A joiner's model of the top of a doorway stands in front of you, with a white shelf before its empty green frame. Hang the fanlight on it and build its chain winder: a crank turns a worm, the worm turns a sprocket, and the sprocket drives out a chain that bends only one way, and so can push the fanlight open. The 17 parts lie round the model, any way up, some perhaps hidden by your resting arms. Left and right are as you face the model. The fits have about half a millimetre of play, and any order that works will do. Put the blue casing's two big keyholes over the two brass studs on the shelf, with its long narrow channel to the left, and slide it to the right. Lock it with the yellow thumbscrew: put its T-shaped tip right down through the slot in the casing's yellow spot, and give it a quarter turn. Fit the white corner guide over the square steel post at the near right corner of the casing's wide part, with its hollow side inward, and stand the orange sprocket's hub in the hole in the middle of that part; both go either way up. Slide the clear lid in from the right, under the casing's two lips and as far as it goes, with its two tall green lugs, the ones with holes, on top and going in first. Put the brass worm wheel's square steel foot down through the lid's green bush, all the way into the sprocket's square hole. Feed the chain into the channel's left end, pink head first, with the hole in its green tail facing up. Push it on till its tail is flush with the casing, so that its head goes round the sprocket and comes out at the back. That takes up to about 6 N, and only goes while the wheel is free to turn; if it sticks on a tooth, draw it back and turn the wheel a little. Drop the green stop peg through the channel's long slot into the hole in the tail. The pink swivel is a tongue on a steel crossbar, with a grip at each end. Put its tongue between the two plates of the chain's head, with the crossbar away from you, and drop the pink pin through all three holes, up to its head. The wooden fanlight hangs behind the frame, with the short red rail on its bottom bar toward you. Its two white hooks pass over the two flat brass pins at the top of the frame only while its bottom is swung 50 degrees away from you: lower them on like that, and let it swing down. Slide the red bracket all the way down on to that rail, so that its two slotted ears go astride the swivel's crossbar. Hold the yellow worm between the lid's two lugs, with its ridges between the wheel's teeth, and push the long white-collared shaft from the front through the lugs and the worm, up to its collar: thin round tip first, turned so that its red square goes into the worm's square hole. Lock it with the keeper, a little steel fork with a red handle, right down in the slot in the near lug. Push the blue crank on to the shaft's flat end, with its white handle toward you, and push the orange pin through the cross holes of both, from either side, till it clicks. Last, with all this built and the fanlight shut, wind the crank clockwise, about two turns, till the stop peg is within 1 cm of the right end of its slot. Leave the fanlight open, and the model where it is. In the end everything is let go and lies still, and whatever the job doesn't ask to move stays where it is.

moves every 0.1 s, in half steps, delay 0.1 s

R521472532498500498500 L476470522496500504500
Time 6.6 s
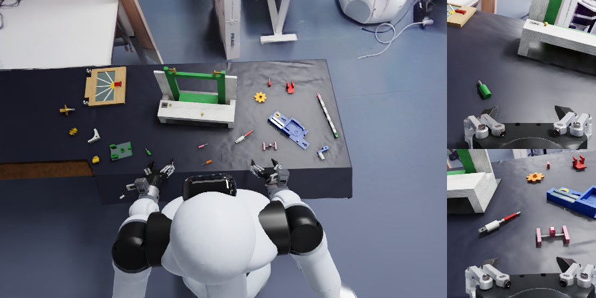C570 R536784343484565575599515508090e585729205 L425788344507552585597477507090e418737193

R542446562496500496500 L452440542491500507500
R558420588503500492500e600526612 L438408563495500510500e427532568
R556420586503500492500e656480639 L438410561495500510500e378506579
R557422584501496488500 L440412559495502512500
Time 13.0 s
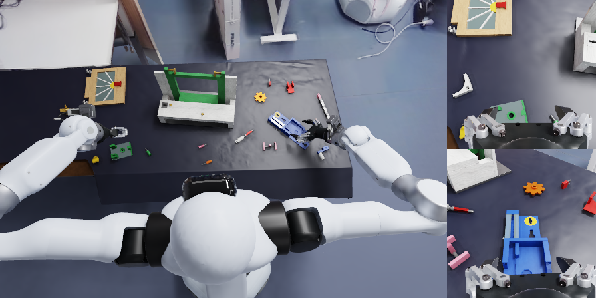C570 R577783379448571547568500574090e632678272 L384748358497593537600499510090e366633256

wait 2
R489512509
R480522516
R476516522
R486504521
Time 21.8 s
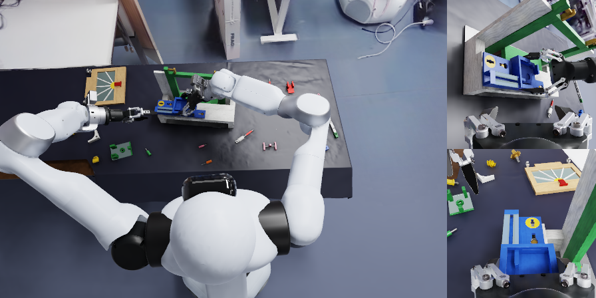C570 R441768398430571507510500600080e568691347 L421748378577557529562422488090e383634302

hold
hold
hold
hold
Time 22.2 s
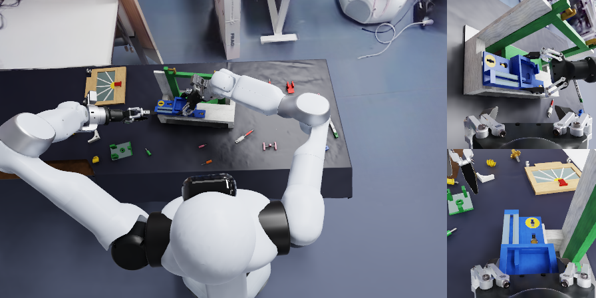C570 R441768398430571507510500600080e568691348 L421748378577557528562422488090e383634302

hold
hold
R498500502
R496498502
R498500502
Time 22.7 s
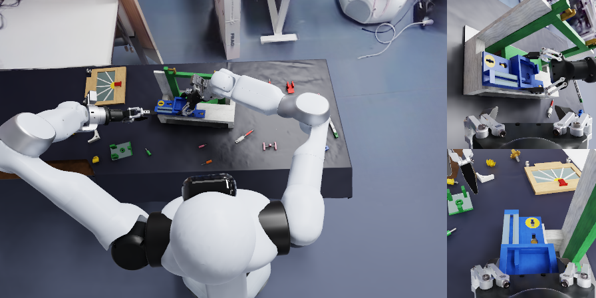C570 R441768398430571507510500600080e567690348 L421748378577557529562422488090e383634302

R500504500
R500506500e494488503
R500508498e494486503
R502506500
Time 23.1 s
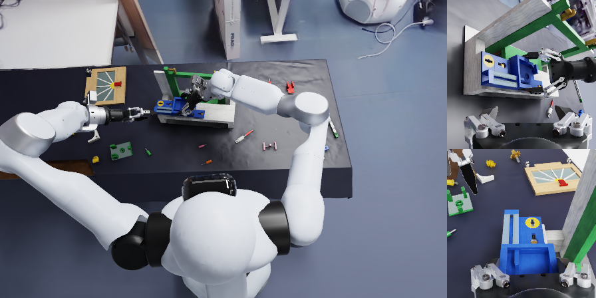C570 R441769398430571507510500600080e567689348 L421748378577557529562422488090e383634302

R502506500
R500508500
R500510500
R500514500
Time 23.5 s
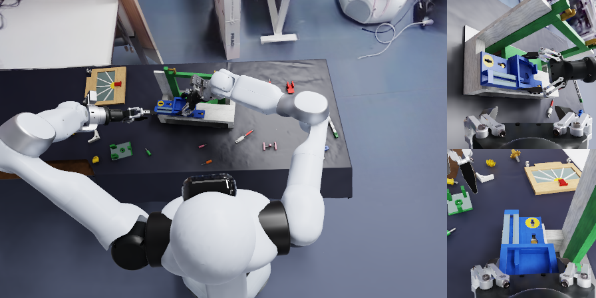C570 R441769398430571507509500600080e567689348 L421748378577557529562422488090e383634302

R500516500
R500500500
hold
hold
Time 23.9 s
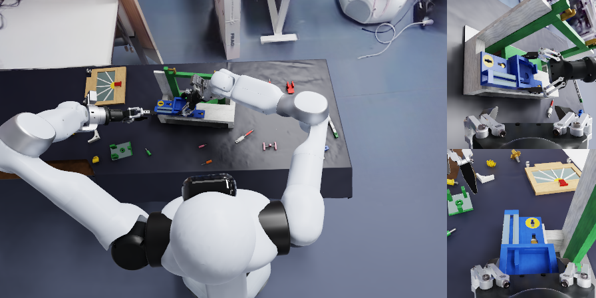C570 R441769398430571507509500600080e566689348 L421748378577557529562422488090e383634302

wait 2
R500500500
R500496500
R502496498
R502498496
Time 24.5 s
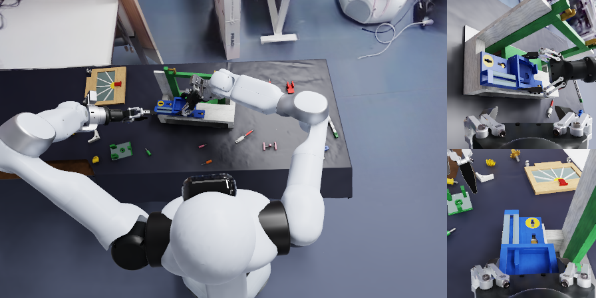C570 R441769398430571507510499600080e566688348 L421748378577557529562422488090e383634302

R502502496
R502504498
R502506500
R502506500e496492502
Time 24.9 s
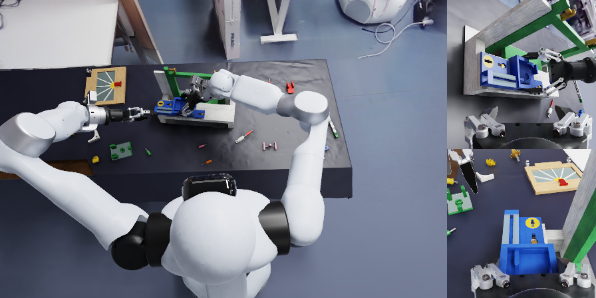C570 R441769398430571507510499600080e567688348 L421748378577557529562422488090e383634302

R502510498e496492502
R502512498
R502516498
R502518498
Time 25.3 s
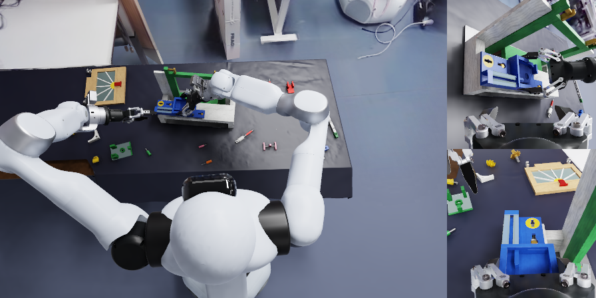C570 R441769398430571507509499600080e566687348 L421748378577557529562422488090e383634302

R502518498
R500500500
hold
hold
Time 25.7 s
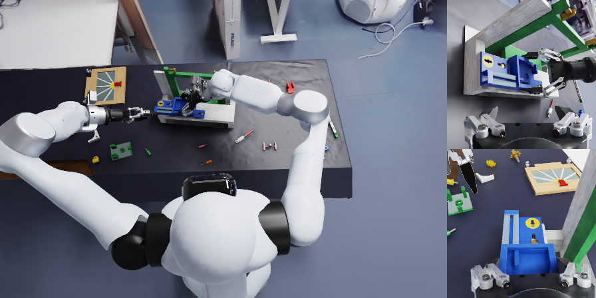C570 R441769398430571507509500600080e566687348 L421748378577557529562422488090e383634302

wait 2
R500500500
R500496500
R502496500500500502490
hold
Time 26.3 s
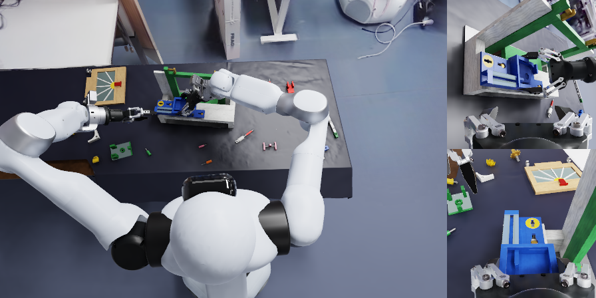C570 R440769398430571507510499600080e566687349 L421748378577557529562422488090e383634302

R504498498
R502498496
R502500496
R502502498
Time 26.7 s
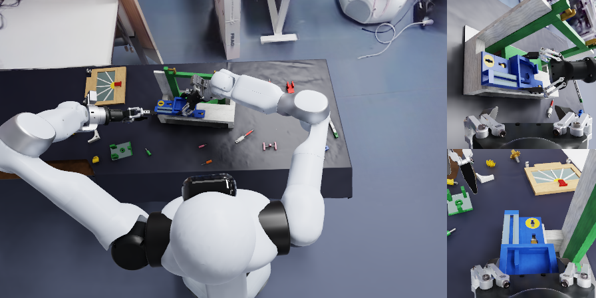C570 R441769398430571507510499600080e567687348 L421748378577557529562422488090e383634302

R502504498
R502504498
R502506498
R502506498
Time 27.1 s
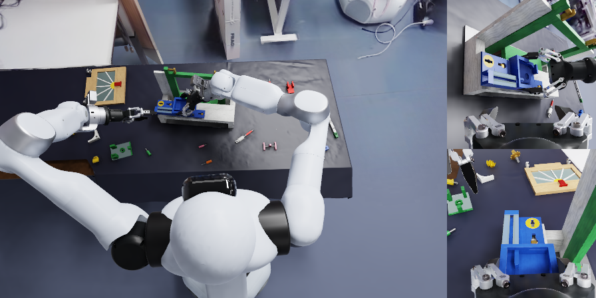C570 R441769398430571507510499600080e567687348 L421748378577557529562422488090e383634302

R502510498
R502512498
R502516496e496498502
R502518496
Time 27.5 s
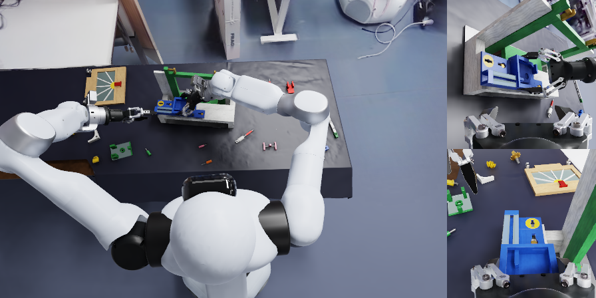C570 R441769398429570507509499600080e567687348 L421748378577557529562422488090e383634302

R504518496
R504518496
R504518496
R500500500500500500490
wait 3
R500498500
R500496500
R502496498
R502498496
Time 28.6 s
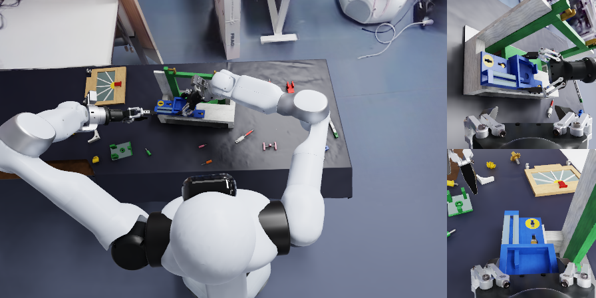C570 R440769399429570507509499600080e566686348 L421748378577557529562422488090e383634302

R502498496
R504498496
R504502498
R502504498
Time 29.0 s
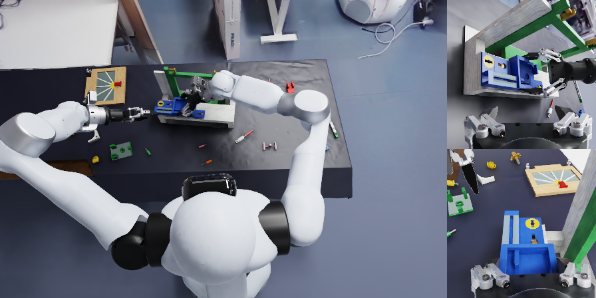C570 R441769398429570507509499600080e567686348 L421748378577557529562422488090e383634302

R502506498
R502508498
R502510498
R502512496
R502516496
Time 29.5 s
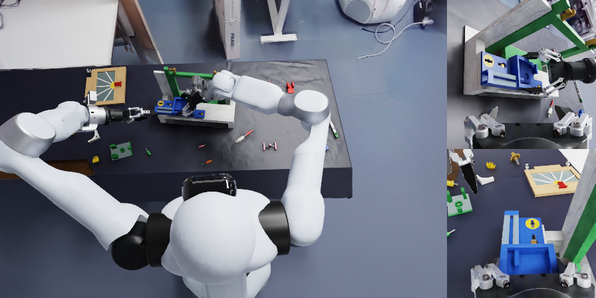C570 R441769398429570508510499600080e567687348 L421748378577557529562422488090e383634302

R502518496
R502518496
R504518496
R504516496
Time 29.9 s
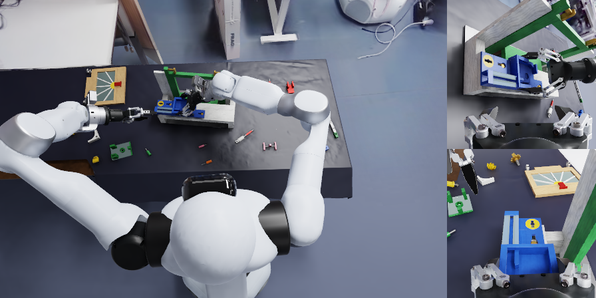C570 R440769398428569507509499600080e567687348 L421748378577557529562422488090e383634302

R504516496
R504516496
R504516496
R504516496
R504516496
R502512496
R502506498
R502502498
R500496500500500500490
R500496498
R502498496
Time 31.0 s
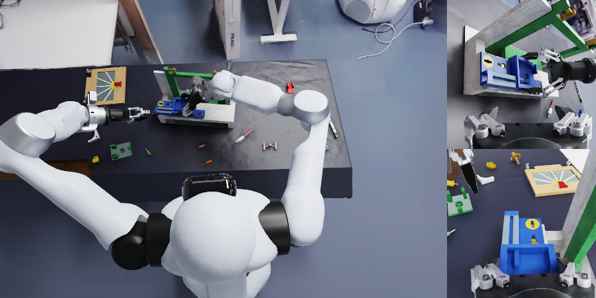C570 R440769398429570507509499600080e567687348 L421748378577557529562422488090e383634302

R502500496
R500504496
R500506496
R502508496
R502510496
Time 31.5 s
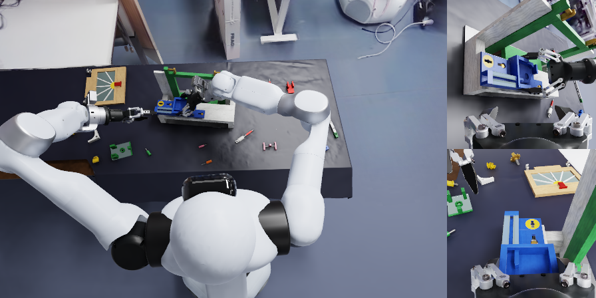C570 R440769398428569508509499600080e567687348 L421748378577557529562422488090e383634302

R502512496
R502514496
R502516496
R502514496
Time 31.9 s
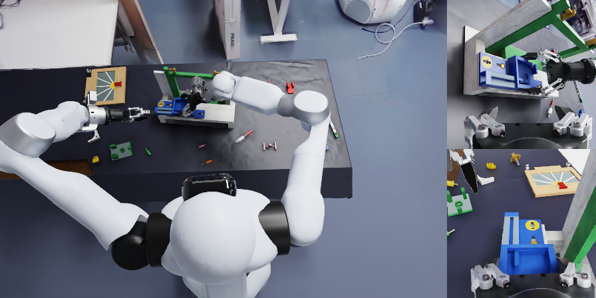C570 R440770398428569508509499600080e567687348 L421748378577557529562422488090e383634302

R502512496
R502512496
R502512496
R502512496
R502512496
R502512496
R502512496
R502508498
R502504498
R500500498
R500496500
R502496500500500504490
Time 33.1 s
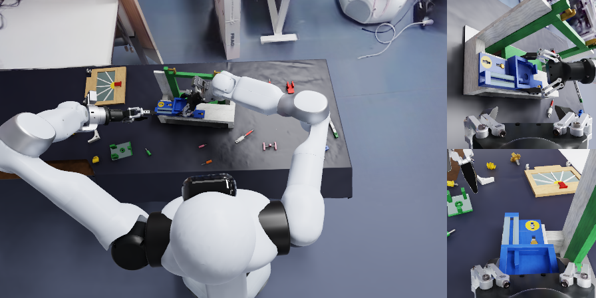C570 R440770398428569508509499600080e567687348 L421748378577557529562422488090e383634302

R502496500499500508490
R502498500
R502502500
R502506500
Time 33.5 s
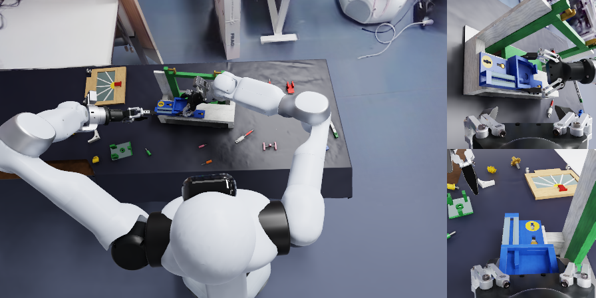C570 R440769398426567507509499600080e568688348 L421748378577557529562422488090e383634302

R502506500
R502508500
R502510500
R502510500
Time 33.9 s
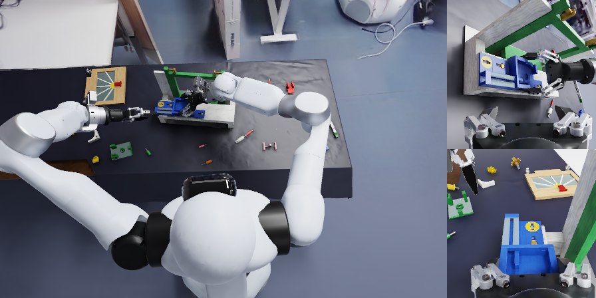C570 R440770398426567507509499600080e568689348 L421748378577557529562422488090e383634302

R502512498
R502512498
R502512500
R502512500
R502512498
R502512498
R502512498
R502512498
R502512498
R502510498
R504508498500500500490
R504506498500500502490
R504506498
R504504498500500502490
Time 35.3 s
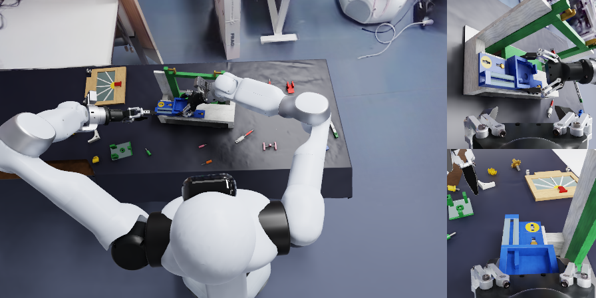C570 R440770398425565507509499600080e568689348 L421748378577557529562422488090e383634302

R504504498500500504490
R504504496
R504504496
R504504496
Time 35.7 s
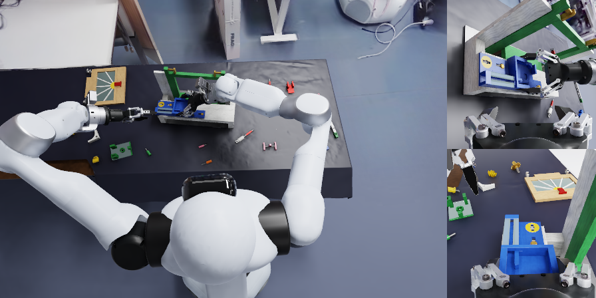C570 R440770399424564508509499600080e569690347 L421748378577557529562422488090e383634302

R504506498
R504506498
R504508496
R504508496
R504508498
R504508498
R504508496
R502506498
R502504498
R502504498
R502504498
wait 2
R508502499
R514502497
